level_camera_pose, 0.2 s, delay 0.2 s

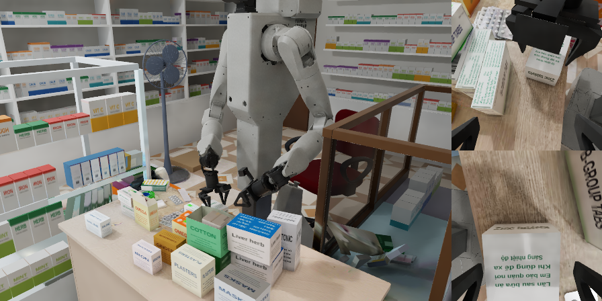R -41 765 1377, 17 96 -22, -77 -1 -64, 84. L 63 680 1281, -67 65 37, 48 -1 88, 85. Base. Head 0 66. Camera 813, 0 34 94, 100 0 0
R490691594517596478423499436084 L516670570433565537548499588085 B500500500 E500500

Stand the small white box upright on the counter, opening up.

R490696593517596478424499435085 L516670570433565537548499588086
